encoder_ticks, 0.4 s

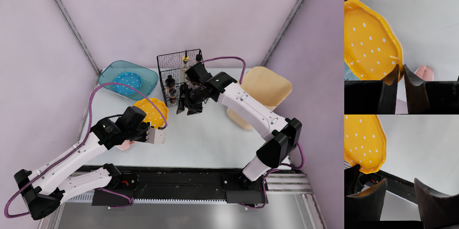R joints 39 96 96 -61 -10 39, 263 -20 228, 27 45 -85, 10 -89 -44, 49. L joints -44 57 53 -53 0 57, 194 158 173, 39 -38 -84, -88 11 -46, 8. Camera -124 8 849, 51 3 -86, 1 -100 -3
2491,3144,3144,1352,1934,2490,49,1552,2702,2650,1440,2054,2698,8

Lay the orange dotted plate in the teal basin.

2490,2949,2968,1476,2045,2355,50,1722,2826,2724,1488,2102,2760,0
